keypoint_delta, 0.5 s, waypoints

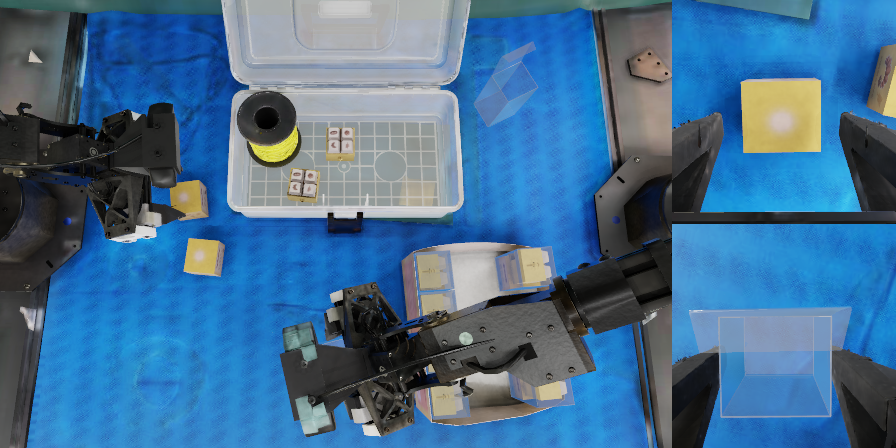R 7 584 -48, -43 90 -12, -25 1 97, 51. L -217 604 172, 39 92 5, 12 0 -99, 56. Camera 678, 0 98 20, 100 0 0

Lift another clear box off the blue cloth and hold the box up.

R437513511473502559530499540 L500500500500500504501500496
